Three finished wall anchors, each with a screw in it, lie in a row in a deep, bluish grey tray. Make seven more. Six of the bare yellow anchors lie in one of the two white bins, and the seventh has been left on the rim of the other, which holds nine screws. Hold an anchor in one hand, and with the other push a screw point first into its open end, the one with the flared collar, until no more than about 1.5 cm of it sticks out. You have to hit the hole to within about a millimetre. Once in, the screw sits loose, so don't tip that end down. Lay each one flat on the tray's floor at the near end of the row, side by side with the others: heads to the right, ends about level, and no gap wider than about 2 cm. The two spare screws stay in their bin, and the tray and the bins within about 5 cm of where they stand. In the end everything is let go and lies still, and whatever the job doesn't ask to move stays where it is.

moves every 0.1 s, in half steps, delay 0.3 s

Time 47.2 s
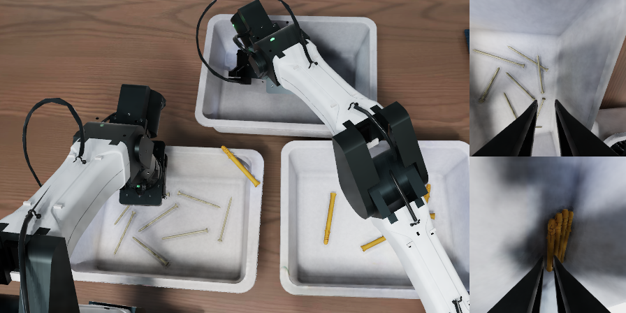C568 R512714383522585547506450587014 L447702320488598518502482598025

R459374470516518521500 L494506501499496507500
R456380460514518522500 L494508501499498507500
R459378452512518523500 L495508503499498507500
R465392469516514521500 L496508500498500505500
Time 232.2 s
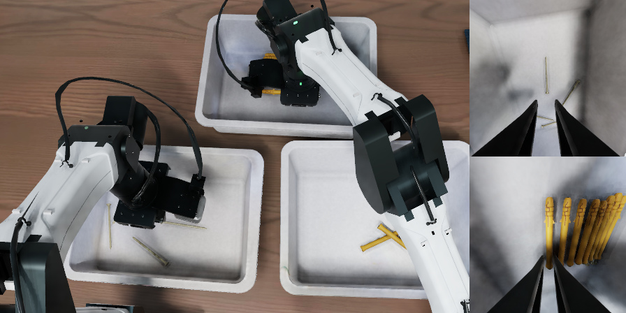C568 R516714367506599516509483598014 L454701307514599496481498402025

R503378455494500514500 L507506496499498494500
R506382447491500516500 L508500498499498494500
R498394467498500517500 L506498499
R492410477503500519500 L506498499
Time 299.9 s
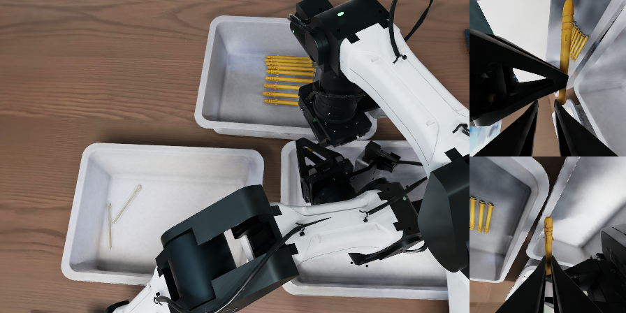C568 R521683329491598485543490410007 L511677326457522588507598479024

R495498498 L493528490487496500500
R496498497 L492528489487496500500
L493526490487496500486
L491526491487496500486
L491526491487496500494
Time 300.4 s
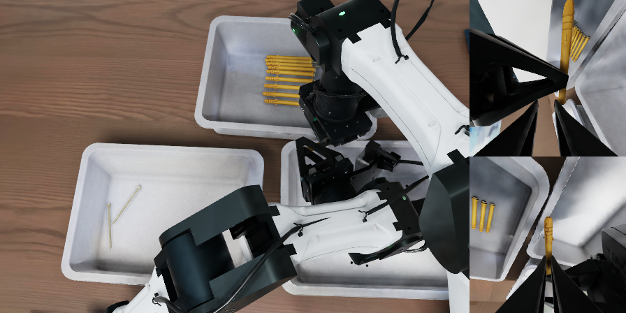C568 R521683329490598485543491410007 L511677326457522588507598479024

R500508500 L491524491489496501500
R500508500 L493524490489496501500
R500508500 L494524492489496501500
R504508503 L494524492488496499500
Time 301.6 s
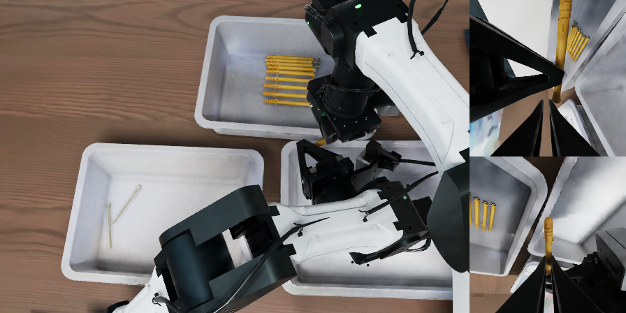C568 R524680330484597484541492409007 L511679325456527586509596475010

R544528520499494485500 L500492504505502504500
R540532515496494484500 L502490504506504503500
R539534513496494484500 L503490505506504503500
R540534515496496484500 L502490504506502503500
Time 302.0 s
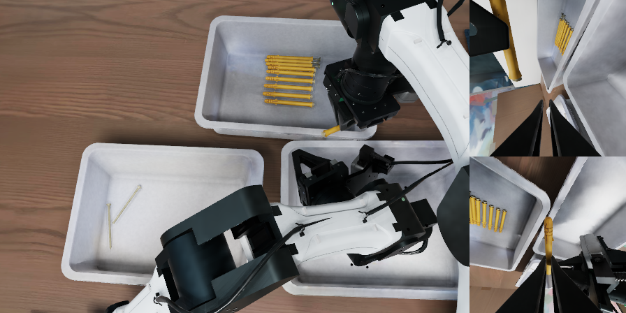C568 R529676333482597487541495409007 L510682324455531584510595470010

R541536517496496484500 L502488504
R542534519495496482500 L502492504
R537536514495496482500 L503494501
R532542513493496483500 L503496501
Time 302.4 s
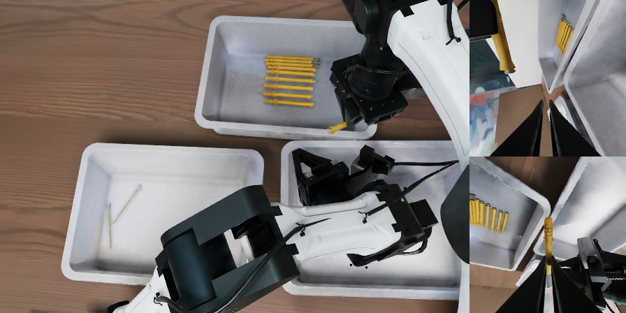C568 R531675334481597487542496409007 L510682325455529585508596472010

R531546511492496481500
R530546509492496481500
R528546510492496481500 L503498501
R528548510492498481500 L503498501
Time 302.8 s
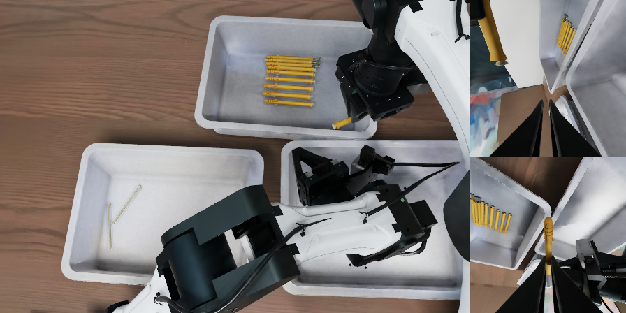C568 R532674335481597488542497409007 L510681325455527585507596473010

R525544509493498483500 L503498501
R522534507495498487500
R515518503497498490500
R510510502499500494500
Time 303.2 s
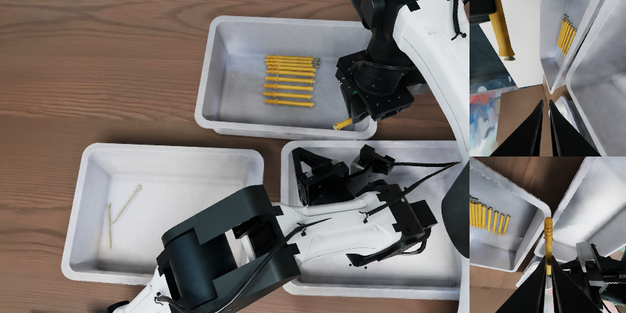C568 R533677335484598485542494410007 L510681325455527585508596473010

R504506500
hold
hold
hold
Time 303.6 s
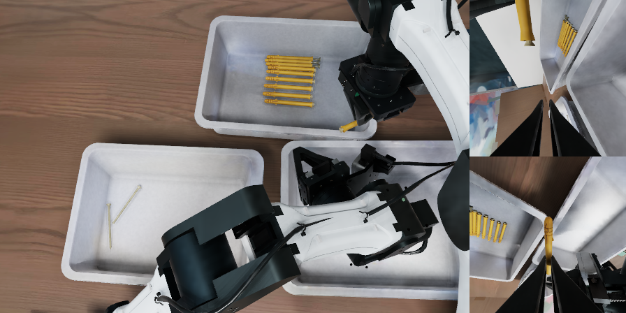C568 R535679336488598485543491410007 L510681325455527585508596473010

hold
hold
hold
hold
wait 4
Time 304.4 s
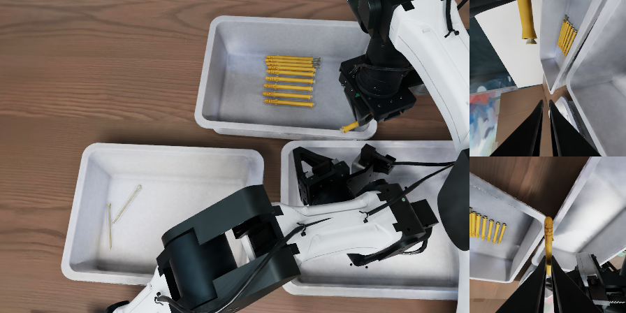C568 R535680336489598484543491410007 L510681325455527585508596473010

L500500500500500500511
L500500500500500500511
L500500500500500500505
hold
hold
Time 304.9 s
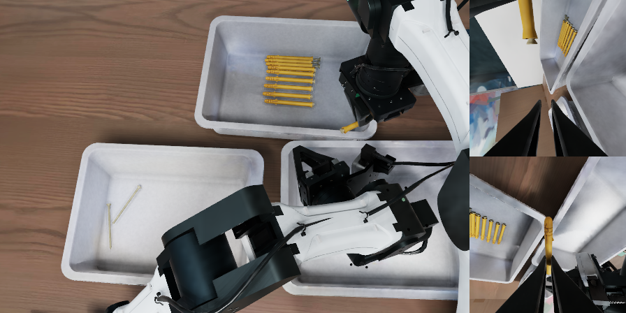C568 R535680336489598484542490410007 L510681325455527585508596473020

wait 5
R506500503499498503500 L482500491
R514500506 L464500483
R519502510 L437494470497500499500
R520502512504498500500 L424478463498502492500
R515500510506496499500 L429468465498502488500
R510498506513496491500 L436454468489504483500
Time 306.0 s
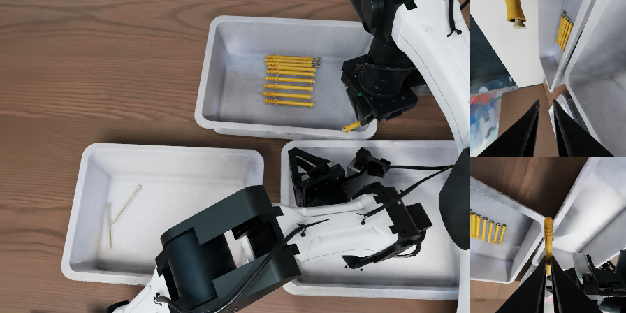C568 R537680336488598484542490410007 L505683323454527585505596472020

R507494505522494482500 L441448470481506481500
R510486502522496482500 L456460476482506487500
R509470500522498482500 L455480479475508484509
R506464503523498483500 L447506476469508480509
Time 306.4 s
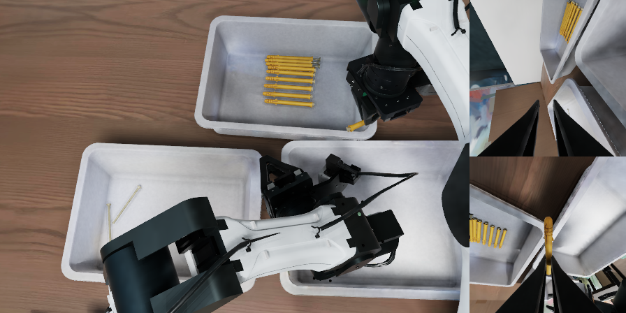C568 R539684337490598486541491409007 L496675319459534585517594471020

R506470503521470489500 L433512472464508474513
R505472502517440493500 L433510472463506470509
R505472502512404498500 L438518472463506470513
R502470504511380499500 L441524470463504470509
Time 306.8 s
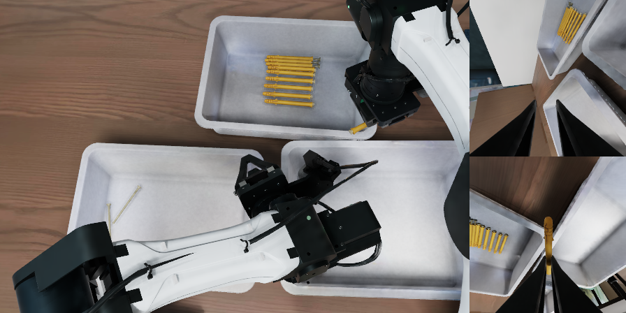C568 R539684337498600492543494410007 L489671316468548582531587461033

R502470504512366501500 L445526468464504467508
R500470504512360501500 L446526467465502464500
R499470503510356502500 L451526467467500463500
R499470503510354502500 L453526466470498464500
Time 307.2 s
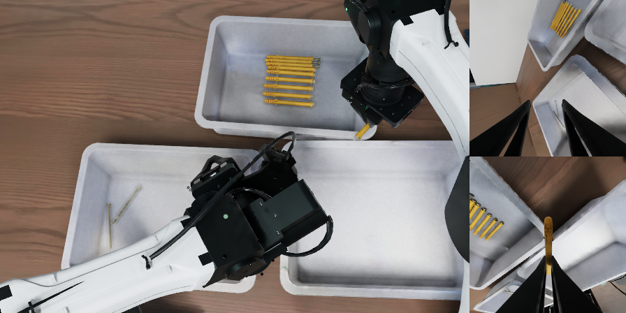C568 R540684337499600493580496440007 L479670313478564573548573450048

R497470504511352503500 L454528464469498467500
R497470504511352503500 L453528462469496467500
R497472504511362503500 L456528460471494466500
R496470502510372502500 L459528461472494465500
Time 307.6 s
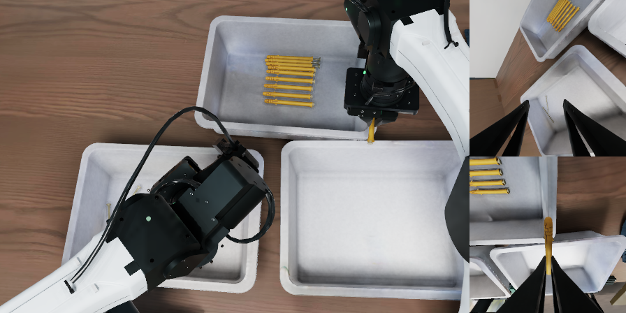C568 R540684337500600493600500503007 L469670310488576564565555447049

R490470507509404500500 L462526462473492467500
R482470514510432497500 L464524462474492468500
R461470534510446493500 L469524462476490467500
R446476547510448488500 L470518464480488467500
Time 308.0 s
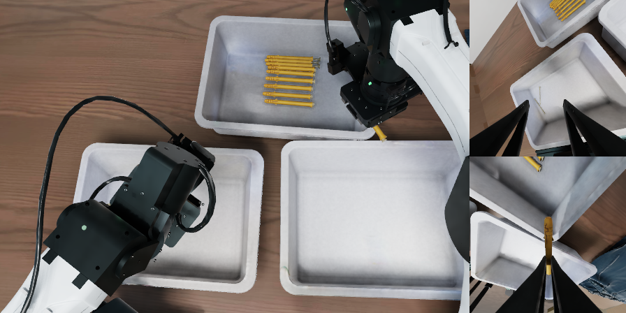C568 R540684336501600493581503558007 L459670307495584554579536451049

R432490556509446482500 L471516466481488469500
R432496556508444480500 L472512469484488470500
R436508559512446480500 L475508475488488473500
R441522559517450480500 L477500478491486475500
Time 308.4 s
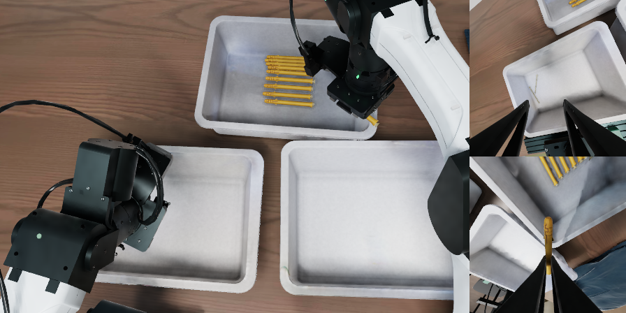C568 R533681342507600496564499577007 L449672302499590544590520462049

R461518541513462482500 L488496486497494481500
R467530536513466482500 L492492493500494487500
R468538537515466485500 L487492493500494487500
R461548541515466485500 L482492491498490488500
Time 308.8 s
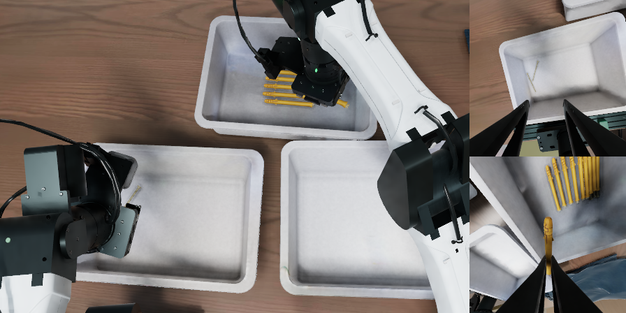C568 R522686350515599503543491590007 L441674298502593537596508475049

R473542521506472486500 L489492497500494491500
R474554519503474485500 L491492496501494493500
R471556527505474488500 L486494494501490493500
R469560528505474488500 L480494492501488493500
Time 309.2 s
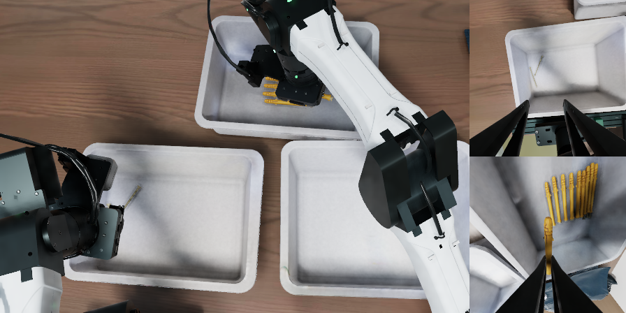C568 R517694355520597511529484594007 L437674296503594534598504483049

R478546518503478489500 L491494496501494493500
R481534515503484494500 L497506499502500495500
R485522515504488498500 L501516502504500495500
R490528510501490497500 L502524499
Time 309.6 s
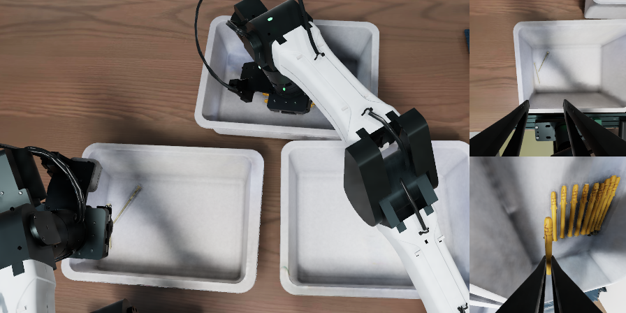C568 R514705358524596513519483597007 L433674294501595532600502492049

R492534506498490496500 L505532497501500493500
R493524504498492496500 L509530495498502492500
R493518504499494498500 L510528497499504494500
R493514504 L510530497501504493500
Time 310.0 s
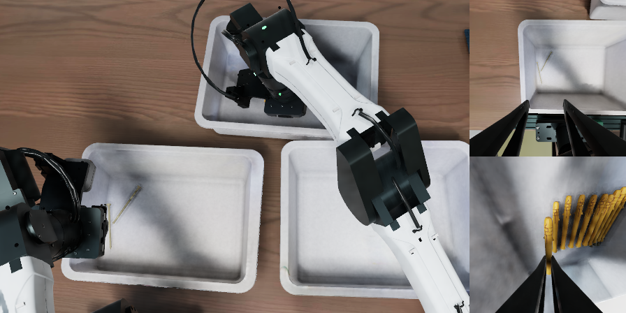C568 R513709359524596514516482597007 L432676294500595532600502494049

R492512506 L510532497501504493500
R495512503 L510528497502504495500
R496516500 L512522496502504495500
R496522500 L512516496502504495500
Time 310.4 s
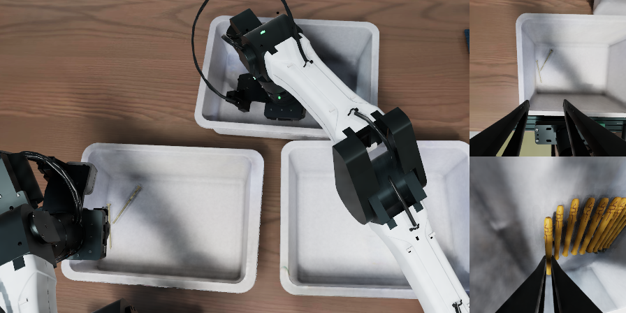C568 R512712360524596514515482597007 L431679294500595532600502495049

R497518499 L512512498502504495500
R497514499 L511512499502504495500
R497510499499494498500 L511512499502504495500
R497508499 L511512499502504495500
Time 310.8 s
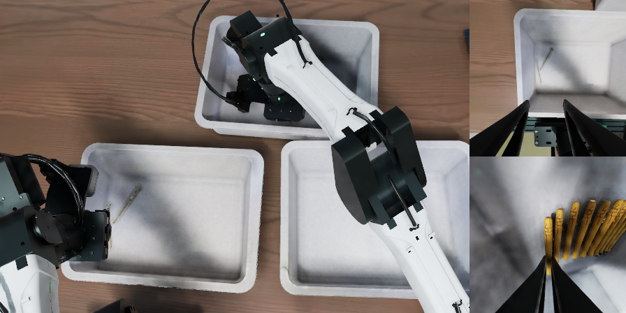C568 R512714360523596514515482597007 L431680294500595531600501495049

R497506499 L511510499502504495500
R497502499 L506504499
R496500500 L504502500
hold
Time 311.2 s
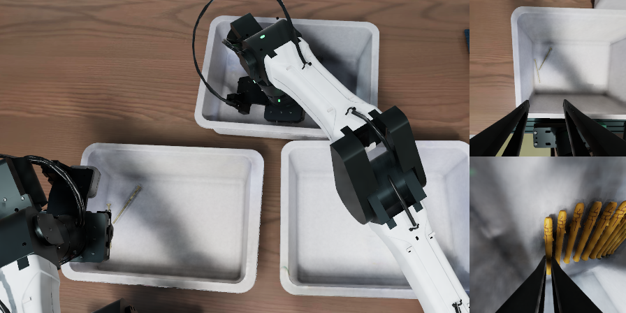C568 R512715360524596514514482597007 L432681294502595531600500494049

hold
hold
hold
hold
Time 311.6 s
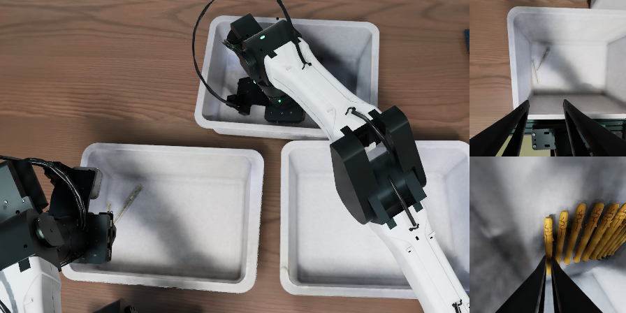C568 R512715360524596514513482598007 L433681294504595532600499493049

hold
hold
hold
R503500501500502500514
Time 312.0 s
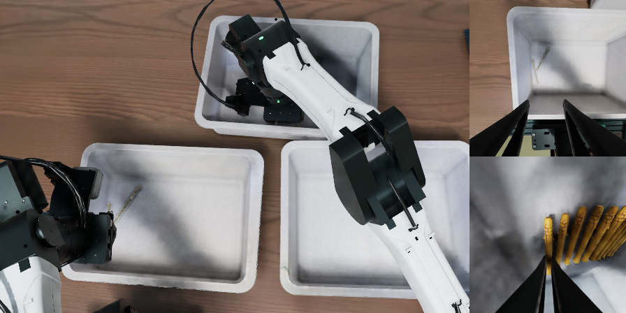C568 R512715360524596515512482598007 L433681294504595532600499493049

R500500500500502500507
hold
hold
hold
hold
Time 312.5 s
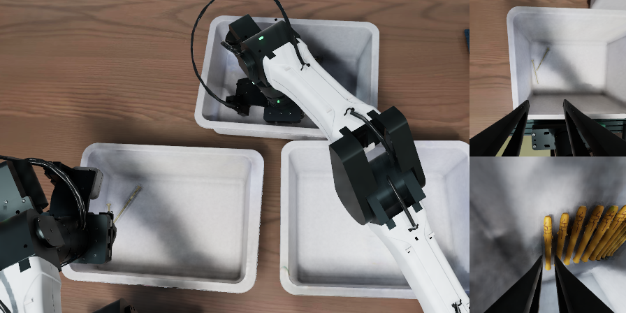C568 R512715360524596515512482598014 L433681294504595532600499493049

hold
hold
hold
R497474506504500503500
R494450510507500505500
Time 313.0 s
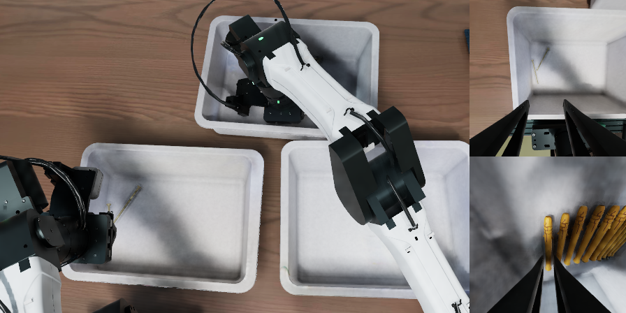C568 R512715360524596514513482598014 L433681294504595532600499493049

R494428514512498510500
R494414514513498511500
R502390517509496522500
R509364525509494534500
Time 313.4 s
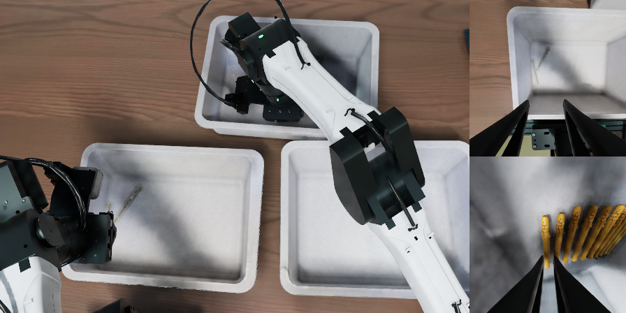C568 R511714360523596515513481597014 L433681294504595532600499493049

R511348533510490549512
R520346537509488556512
R520378530505486556525
R510412519501484549520
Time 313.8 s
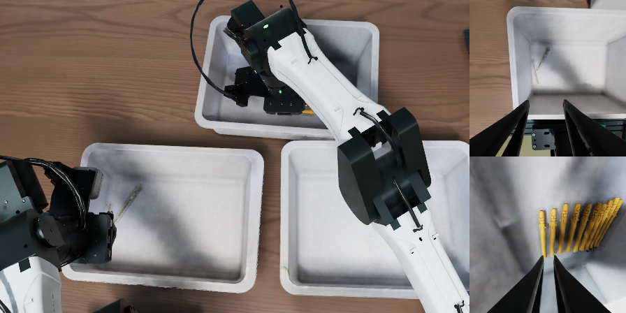C568 R512703362514598516514482597020 L433681294504595532600499493049

R499438507499484541509
R491448505501484536500
R492448506503486535514
R498450510504490534514
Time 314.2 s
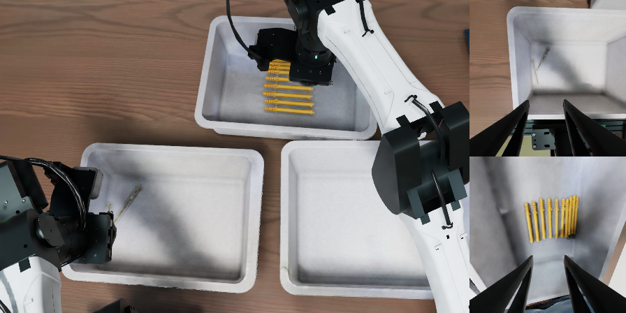C568 R518693367493599515516486598045 L433681294504595532600499493049

R503450514504490534506
R505452509503492528500
R500454504505492522500
R495456503505492518500
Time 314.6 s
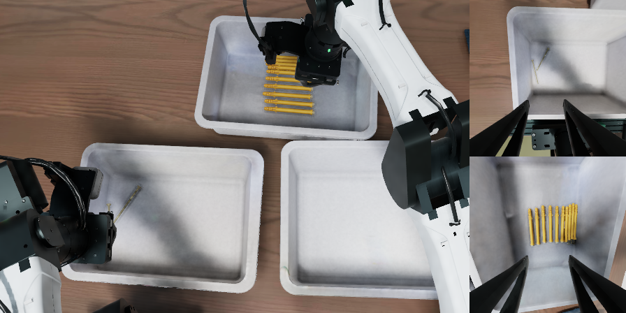C568 R518693368480597513515490598058 L433681294504595532600499493049

R493458499506494515500
R496460502507496512500
R500466500506496511500
R502466499505496509500
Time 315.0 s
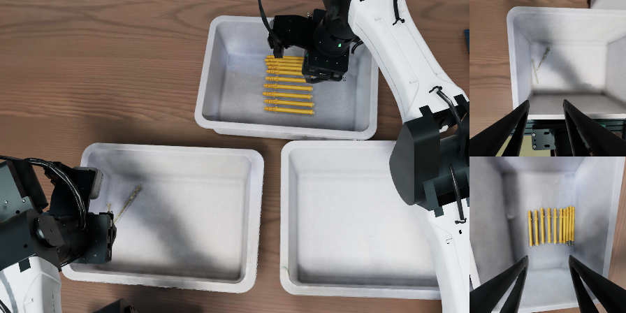C568 R518691369474596512513491599058 L433681294504595532600499493049

R502468499504498507500
R500470500506498506500
R499478498
R499488498
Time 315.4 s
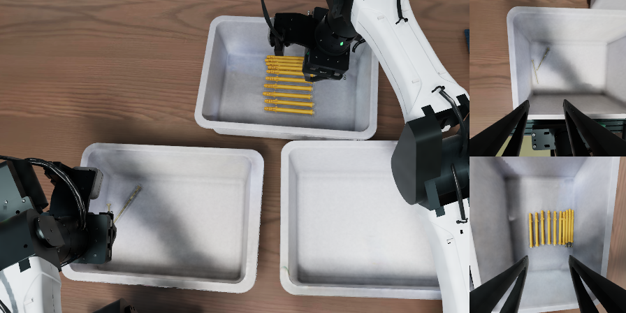C568 R518690369471595512513491599058 L433681294504595532600499493049

hold
R501510502
R501510502
R501510502
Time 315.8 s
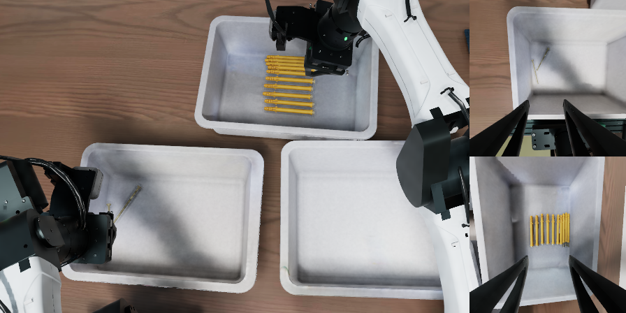C568 R518686369468594514512489599058 L433681294504595532600499493049

R503510501
R502510499
R502508499
R502506499
R500502500
hold
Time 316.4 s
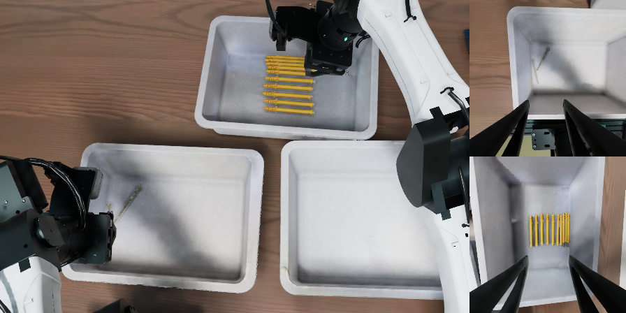C568 R518687369469594514512490599058 L433681294504595532600499493049

hold
hold
hold
hold
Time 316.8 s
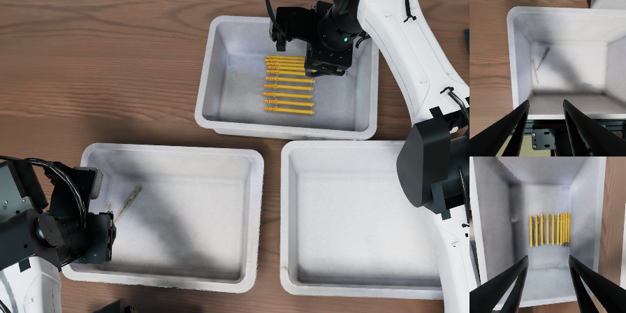C568 R518687369469594514512490599058 L433681294504595532600499493049

hold
hold
hold
hold
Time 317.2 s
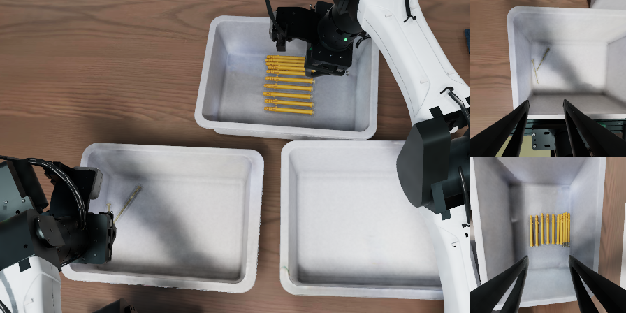C568 R518687369469594514512490599058 L433681294504595532600499493049

hold
hold
hold
hold
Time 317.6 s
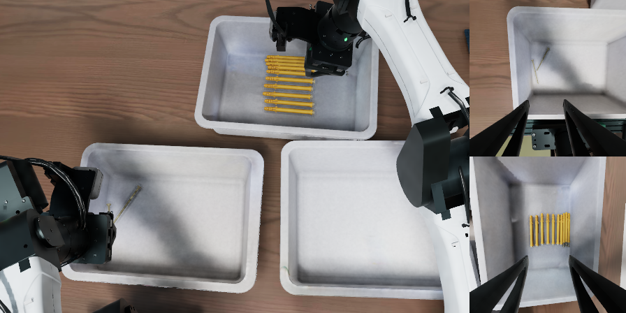C568 R518687369469594514512490599058 L433681294504595532600499493049

done
